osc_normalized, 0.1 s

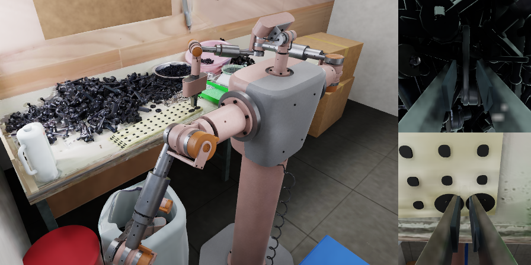R 511 -49 45, 10 0 -100, 8 -100 1, 9. L 233 458 -396, 5 16 -99, 41 90 16, 22. Camera -487 752 740, 63 -53 -56, -64 -77 0

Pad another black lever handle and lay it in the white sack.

[0.000, 0.000, 0.000, 0.000, 0.000, 0.000, 0.76, -0.007, -0.016, 0.097, -0.001, 0.003, 0.000, 0.48]
